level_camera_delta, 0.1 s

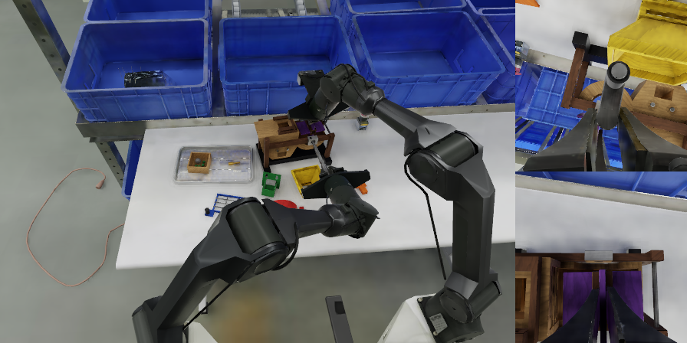R 151 579 653, -9 88 46, 97 -3 23, 4. L 180 622 495, -6 47 88, -95 23 -19, 15. Camera 733, 0 78 63, 100 0 0

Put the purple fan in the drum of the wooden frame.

R500506503501501501496 L500500500500500500485
